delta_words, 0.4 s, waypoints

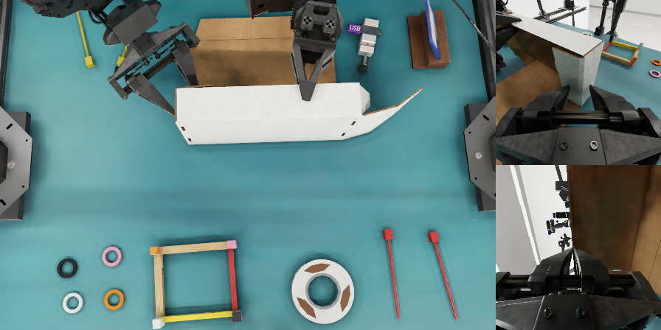R 82 614 242, -21 7 -98, 6 100 6, 3. L -103 687 250, 59 37 -72, -77 1 -63, 38. Camera 766, 0 98 21, 100 0 0

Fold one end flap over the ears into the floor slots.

R right 0 close 3 L right 12 up 4 near 5 tipaway 1 cw 20 open 1
